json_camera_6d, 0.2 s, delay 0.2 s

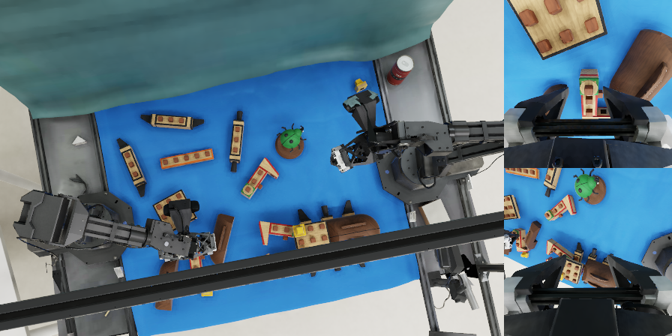R 232 -25 1154, -33 20 92, 87 -32 38, 66. L -173 221 1321, -4 17 98, 99 -14 7, 53. Camera 1399, 0 -21 -98
{"right": {"position": [0.232, -0.025, 1.154], "rotation": [-0.375, -0.925, 0.067, 0.866, -0.324, 0.382], "gripper": 0.066}, "left": {"position": [-0.173, 0.221, 1.321], "rotation": [-0.154, -0.974, 0.166, 0.987, -0.145, 0.068], "gripper": 0.053}}

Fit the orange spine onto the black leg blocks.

{"right": {"position": [0.231, -0.023, 1.162], "rotation": [-0.382, -0.921, 0.078, 0.875, -0.333, 0.353], "gripper": 0.066}, "left": {"position": [-0.165, 0.130, 1.305], "rotation": [-0.172, -0.968, 0.182, 0.985, -0.165, 0.052], "gripper": 0.055}}
